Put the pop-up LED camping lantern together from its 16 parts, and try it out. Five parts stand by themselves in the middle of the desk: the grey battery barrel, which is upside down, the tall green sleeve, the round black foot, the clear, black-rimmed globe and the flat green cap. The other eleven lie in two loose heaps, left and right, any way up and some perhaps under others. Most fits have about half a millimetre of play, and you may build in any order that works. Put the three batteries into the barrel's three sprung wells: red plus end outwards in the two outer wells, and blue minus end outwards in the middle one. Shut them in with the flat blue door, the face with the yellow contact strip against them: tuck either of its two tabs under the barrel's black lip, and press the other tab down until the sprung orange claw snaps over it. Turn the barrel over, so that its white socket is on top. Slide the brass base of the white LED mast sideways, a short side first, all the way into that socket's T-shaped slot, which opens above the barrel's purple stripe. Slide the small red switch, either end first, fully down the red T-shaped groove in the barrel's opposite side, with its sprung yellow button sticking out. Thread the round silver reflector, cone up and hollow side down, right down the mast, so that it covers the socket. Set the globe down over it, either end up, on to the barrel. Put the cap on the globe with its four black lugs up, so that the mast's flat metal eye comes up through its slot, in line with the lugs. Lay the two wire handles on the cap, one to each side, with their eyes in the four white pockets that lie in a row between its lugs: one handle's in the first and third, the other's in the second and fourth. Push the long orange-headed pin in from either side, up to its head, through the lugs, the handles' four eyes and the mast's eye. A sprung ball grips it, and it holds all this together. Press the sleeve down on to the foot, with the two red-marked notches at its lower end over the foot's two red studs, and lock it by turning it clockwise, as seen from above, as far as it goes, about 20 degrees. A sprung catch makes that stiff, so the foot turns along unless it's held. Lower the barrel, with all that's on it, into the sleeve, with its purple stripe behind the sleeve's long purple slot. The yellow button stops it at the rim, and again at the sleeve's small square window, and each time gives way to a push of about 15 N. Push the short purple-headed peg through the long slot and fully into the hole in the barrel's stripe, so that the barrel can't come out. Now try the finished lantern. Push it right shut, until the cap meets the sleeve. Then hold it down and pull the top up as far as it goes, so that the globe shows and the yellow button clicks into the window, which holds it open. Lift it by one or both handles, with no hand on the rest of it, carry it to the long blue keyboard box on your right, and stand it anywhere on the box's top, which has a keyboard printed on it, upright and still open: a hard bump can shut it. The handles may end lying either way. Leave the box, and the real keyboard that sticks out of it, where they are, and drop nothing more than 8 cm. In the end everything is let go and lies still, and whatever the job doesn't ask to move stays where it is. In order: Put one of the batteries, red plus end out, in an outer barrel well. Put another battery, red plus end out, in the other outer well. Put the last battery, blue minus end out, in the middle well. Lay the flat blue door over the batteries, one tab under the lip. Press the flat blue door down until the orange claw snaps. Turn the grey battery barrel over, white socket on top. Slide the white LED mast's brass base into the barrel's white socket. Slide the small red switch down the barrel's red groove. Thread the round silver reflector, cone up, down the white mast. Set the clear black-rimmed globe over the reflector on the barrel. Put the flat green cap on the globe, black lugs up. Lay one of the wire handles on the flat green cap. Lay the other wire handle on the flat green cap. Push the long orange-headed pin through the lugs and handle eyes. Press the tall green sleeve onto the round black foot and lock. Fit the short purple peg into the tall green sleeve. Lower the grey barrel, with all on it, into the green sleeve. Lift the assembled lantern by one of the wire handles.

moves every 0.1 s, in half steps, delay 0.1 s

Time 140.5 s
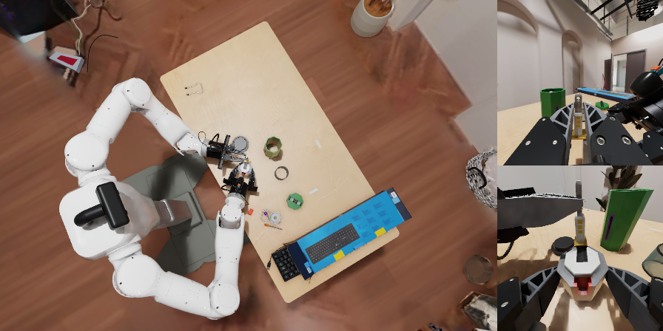C581 R499842300520549585597500477060e482768178 L501820307597490479479500402012e395768353

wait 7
L502506501
L502512501497500501490
L500512500
L501506498e490512497
L499504497e485514499
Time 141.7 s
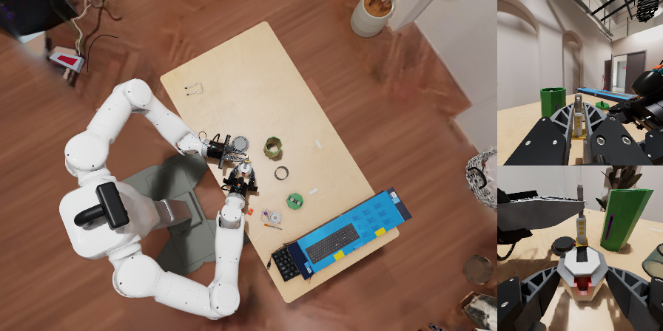C581 R499842300520549585597500477060e482768178 L501821307597490479478499402012e395769352

L497502501
L496504498
L496502494
L497502492e482516496
